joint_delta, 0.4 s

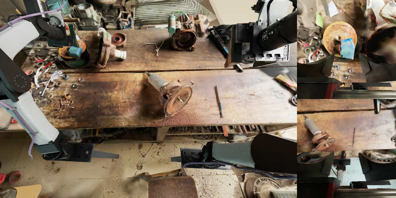R joints -10 85 111 -87 -5 -11, 276 -350 307, 49 1 -87, 3 -100 1, 87. L joints 10 120 106 -33 1 6, 535 409 143, 68 11 -73, 10 -99 -6, 87. Camera -18 -68 613, 44 4 -89, 5 -100 -2

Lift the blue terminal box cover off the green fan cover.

L504528435592526525500
